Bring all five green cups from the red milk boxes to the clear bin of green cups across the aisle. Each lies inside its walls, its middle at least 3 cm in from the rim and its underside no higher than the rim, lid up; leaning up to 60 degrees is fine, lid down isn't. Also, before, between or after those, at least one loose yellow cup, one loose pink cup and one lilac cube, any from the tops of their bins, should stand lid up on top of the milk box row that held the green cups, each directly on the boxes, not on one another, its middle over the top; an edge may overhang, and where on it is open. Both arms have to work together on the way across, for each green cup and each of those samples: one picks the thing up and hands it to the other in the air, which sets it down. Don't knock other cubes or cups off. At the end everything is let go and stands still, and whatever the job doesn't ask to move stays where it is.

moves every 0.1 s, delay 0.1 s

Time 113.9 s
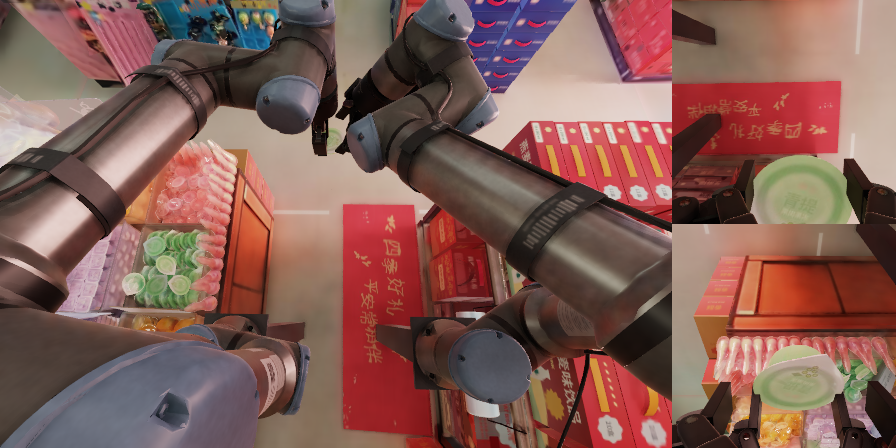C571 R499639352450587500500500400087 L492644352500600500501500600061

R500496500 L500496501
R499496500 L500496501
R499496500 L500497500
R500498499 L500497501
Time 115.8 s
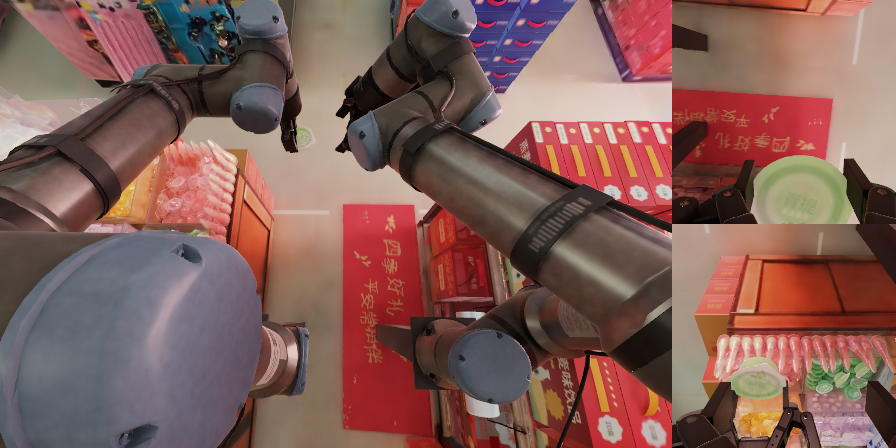C571 R500637352450587500500500400087 L467660364500600500491500600061

L370583504500485500490
L415555496500490500490
L413556483500490500490
L405560470499489500490
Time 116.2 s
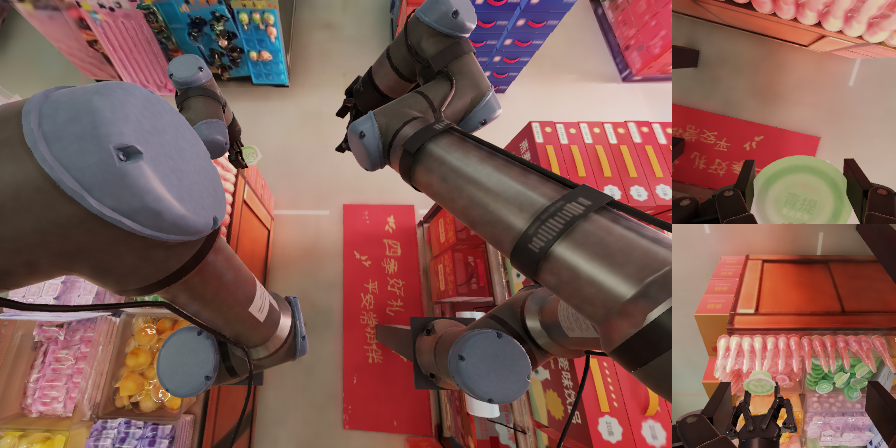C571 R500637352450587500500500400087 L428684366500600501475499597061

L415554471499490500490
L423550461499490500490
L424552448500488500490
L402568422500484499490
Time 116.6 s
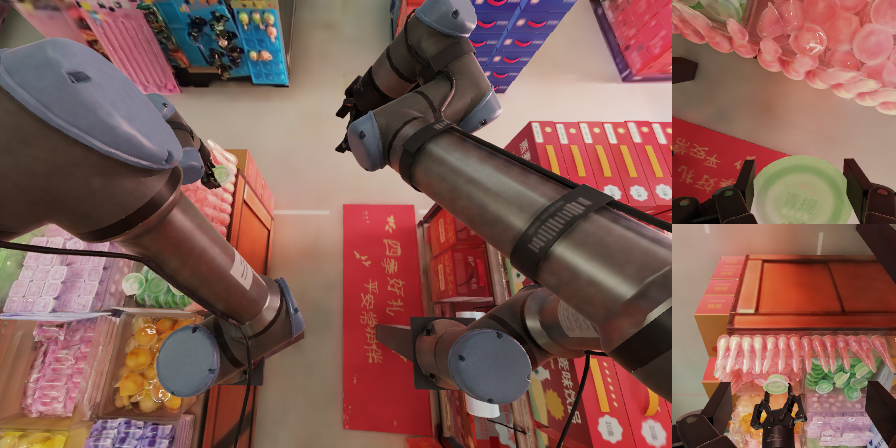C571 R500637352450587500500500400087 L398703355499600500463500593061

L422559419500485499490
L439549421500487499490
L456540427499488500490
L470531438499491500490
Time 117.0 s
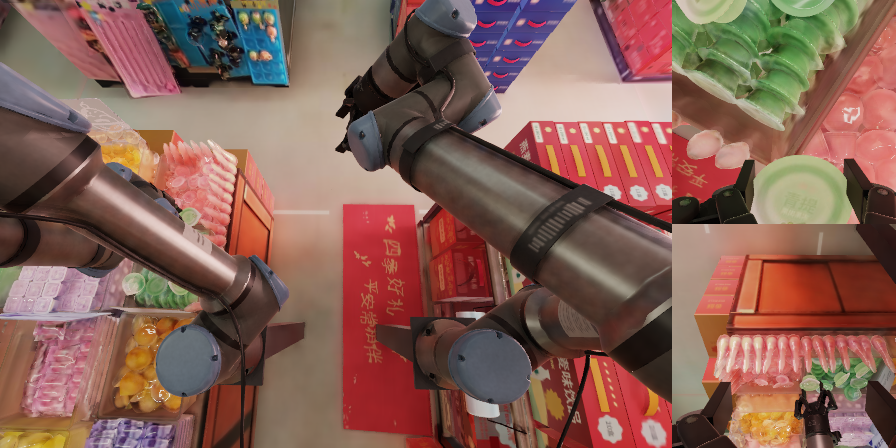C571 R500637352450587500500500400087 L370723326500600500447500585061

L481522453499493500490
L490513471500496499490
L497506486
L501503496
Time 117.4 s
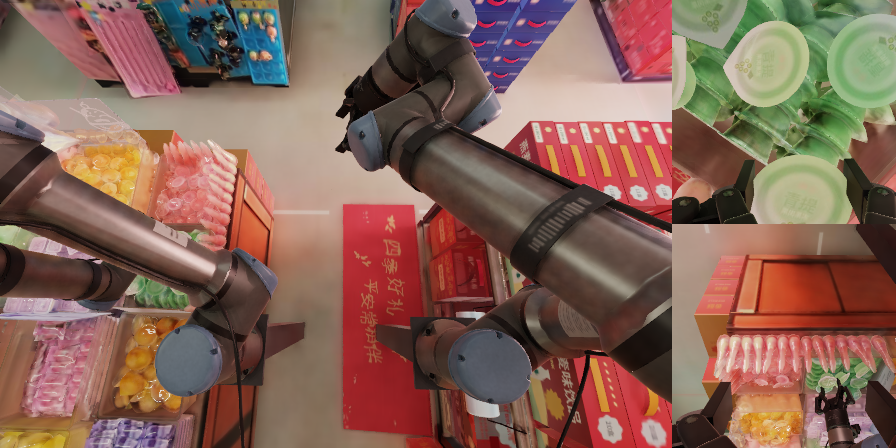C571 R500637352450587500500500400087 L362730311500600500440500580061

L502502499
L502501500
L502501500
L502501500
hold
L502501500
L502501500
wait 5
L500505500
L500511500
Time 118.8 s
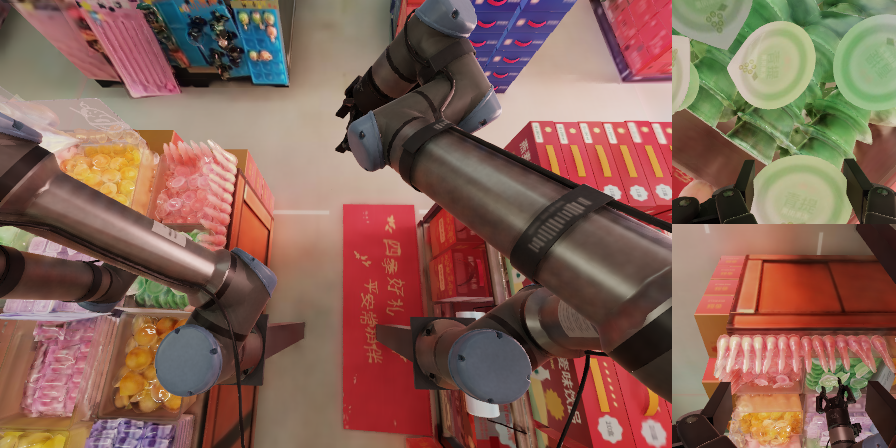C571 R500637352450587500500500400087 L363731310500600500440500580061

L500515500
L499515500
L499513500
L499512500
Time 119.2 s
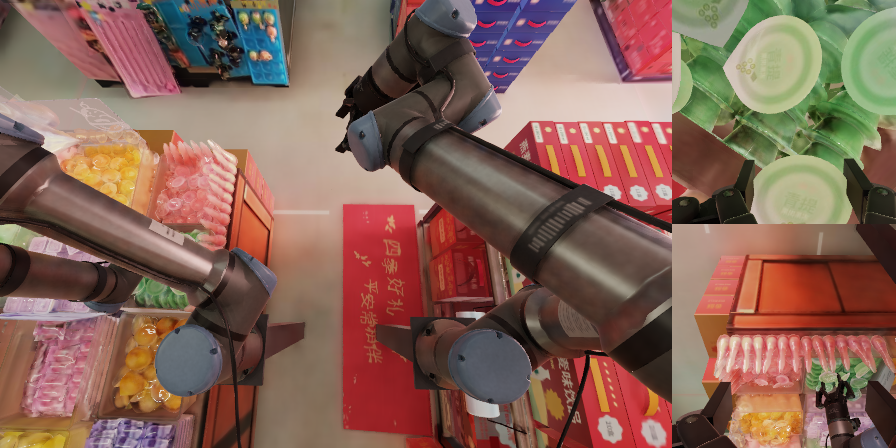C571 R500637352450587500500500400087 L363736310500600500440501580061

L498509501
L498508501
L498506501
L499505500
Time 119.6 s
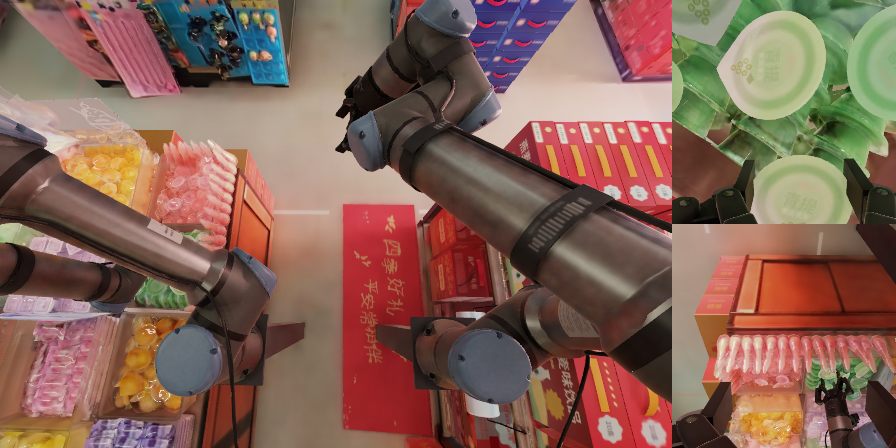C571 R500637352450587500500500400087 L363739310501600500440501580061

L499503500500500501516
L499501500500500501516
L499500500500500500516
L500500500500500500510
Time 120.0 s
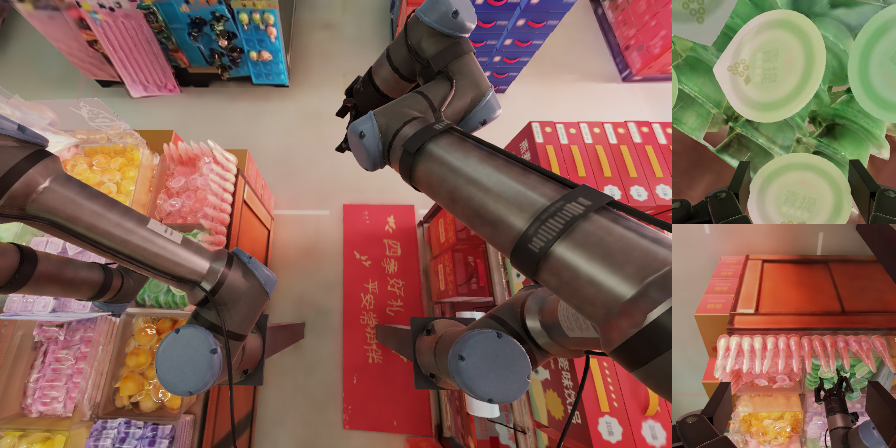C571 R500637352450587500500500400087 L363740310500600500440500580072

hold
L498499501
hold
hold
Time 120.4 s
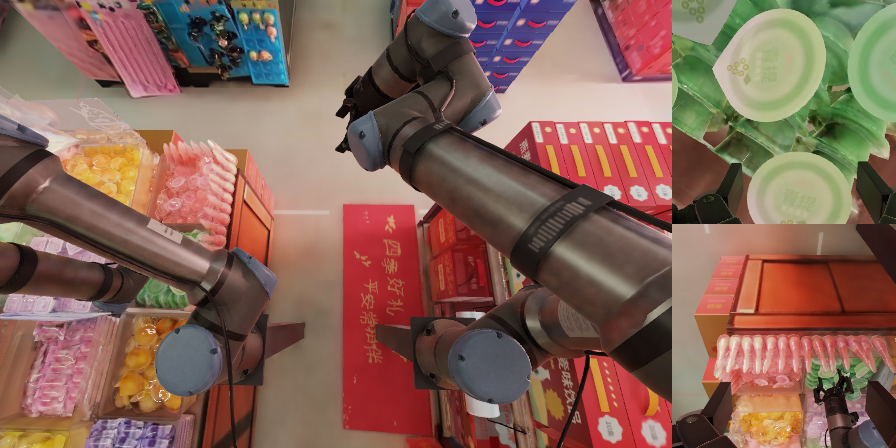C571 R500637352450587500500500400087 L363740310500600500440500580077

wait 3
L499494500
L499488500
L499483500
L500483499
L500483499
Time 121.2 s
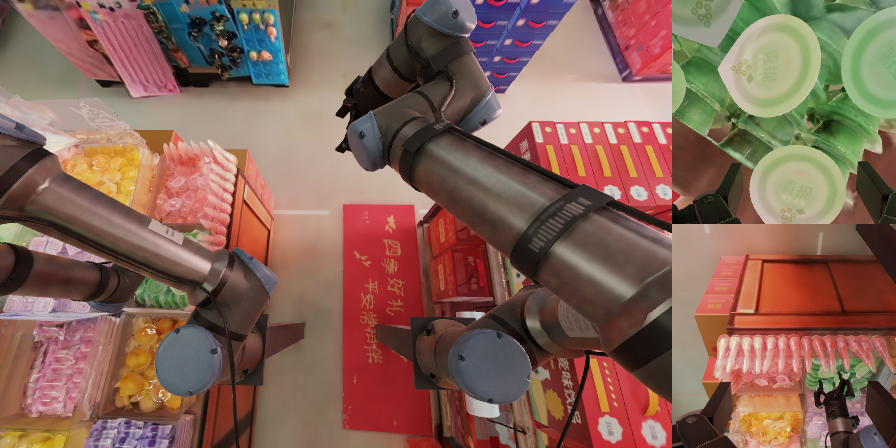C571 R500637352450587500500500400087 L363736311500600500440500580077

L500483499
L500483500
L500486500
L500492500
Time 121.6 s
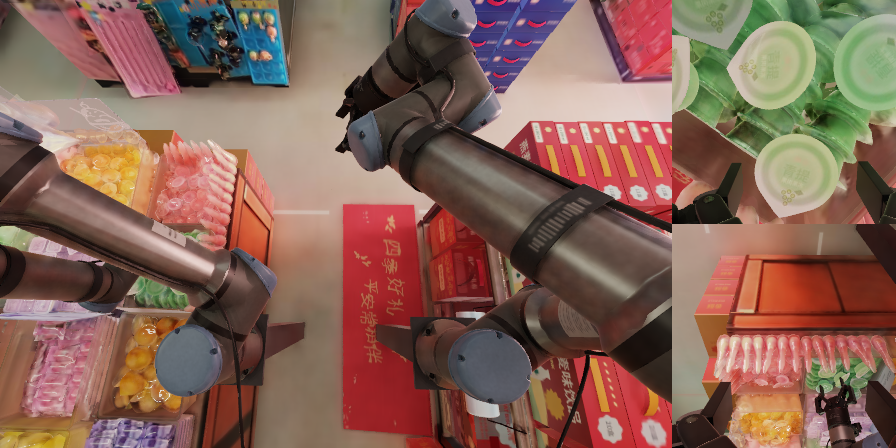C571 R500637352450587500500500400087 L363730310500600500440500580077

L500497500
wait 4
L499499498
L496496494500501500500
L492491487500503500500
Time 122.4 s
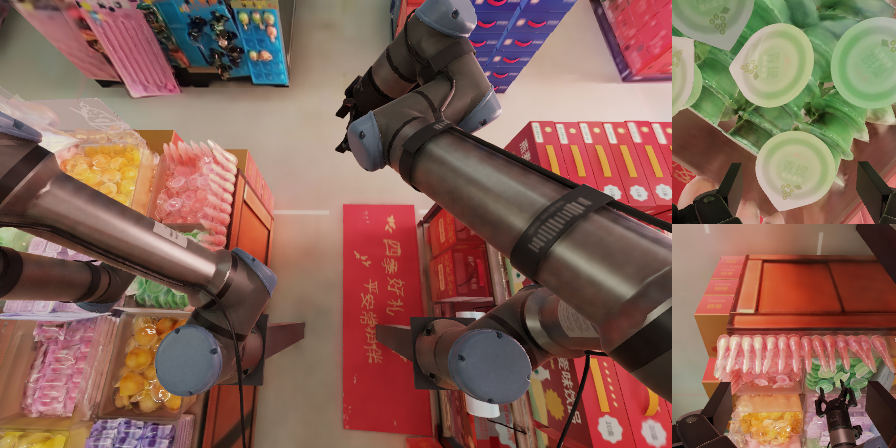C571 R500637352450587500500500400087 L363728310500600500440500580077

L488486480500505500500
L485482473500507500500
L483478467500508500500
L483475461500509500500
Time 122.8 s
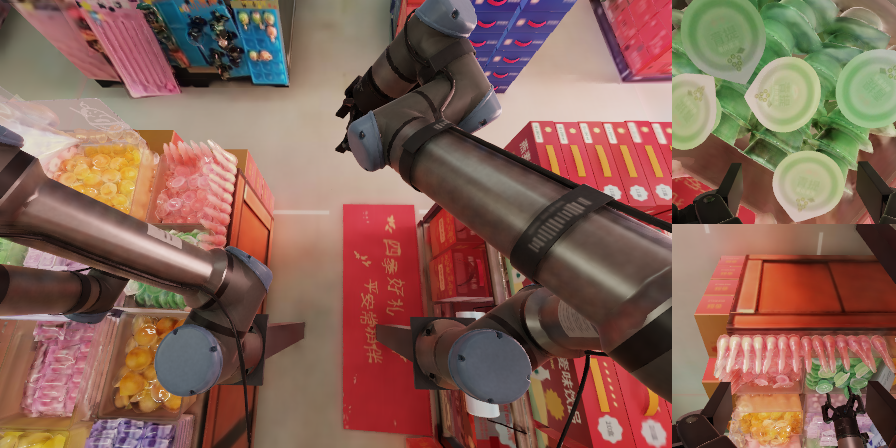C571 R500637352450587500500500400087 L358723303500600500445500584077

L484473457500510500500
L486473453500511500500
L488472450500512500500
L492472447500513500500
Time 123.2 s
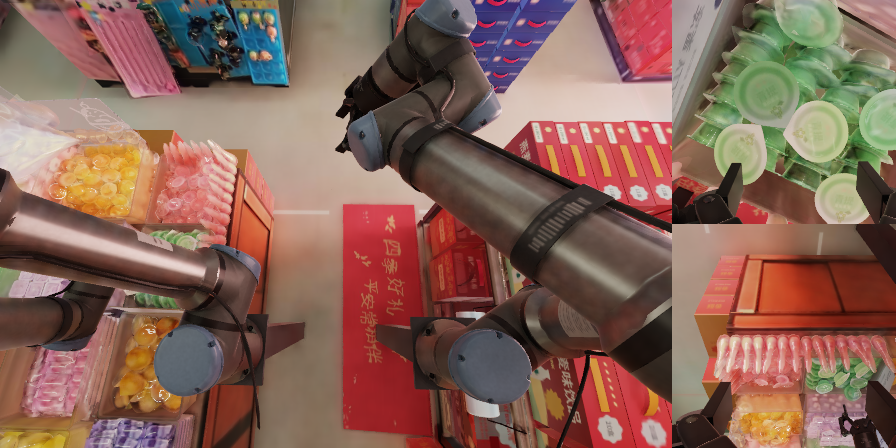C571 R500637352450587500500500400087 L353714287500600500457500590077

L496472446500513500500
L500474447500513500500
L503476449500512500500
L507478451500513500500
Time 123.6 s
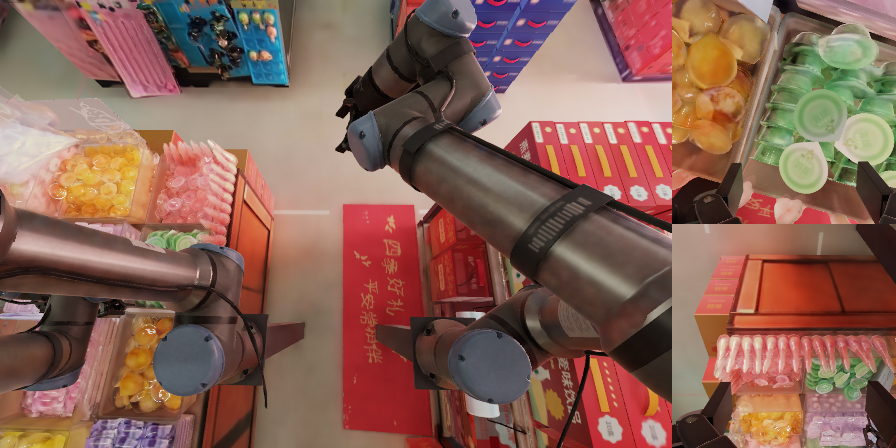C571 R500637352450587500500500400087 L352704268500600500472500596077

L510480454500512500500
L512482458500512500500
L513485462500511500500
L514487467500510500500
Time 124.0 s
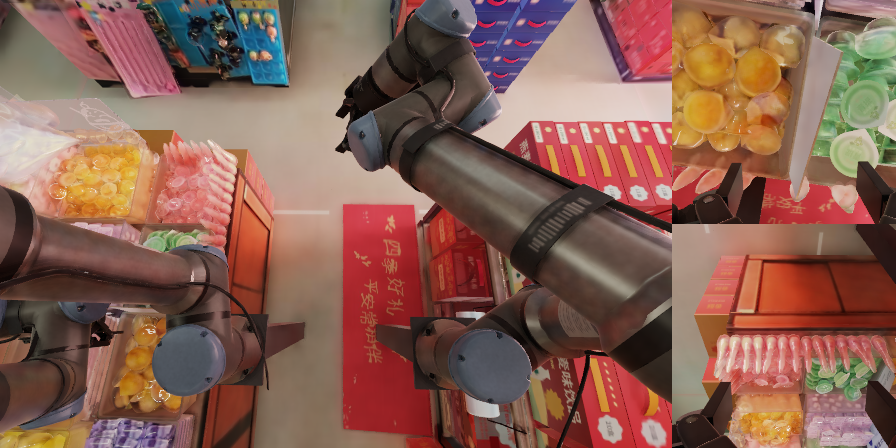C571 R500637352450587500500500400087 L355697252500600500487500599077

L514490472500509500500
L513492477500507500500
L511494482500506500500
L509496487500505500500
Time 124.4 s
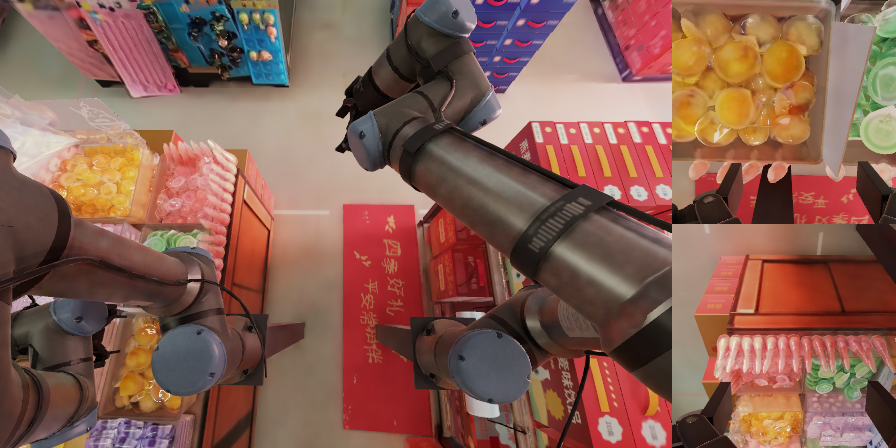C571 R500637352450587500500500400087 L360693242500600500497500600077

L505498492500503500500
L503499496
hold
hold
